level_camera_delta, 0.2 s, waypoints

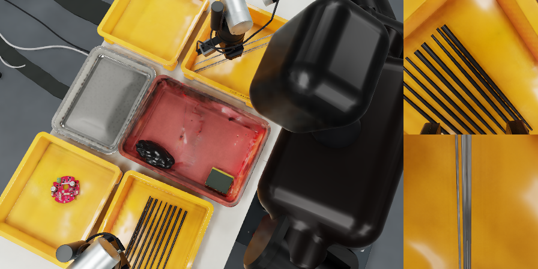R 92 1038 540, -1 100 0, -39 0 92, 4. L -233 950 -121, 0 100 0, -52 0 86, 44. Camera 1104, 0 97 22, 100 0 0

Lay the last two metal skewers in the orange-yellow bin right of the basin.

R501534498500500500496 L500500500500500500501
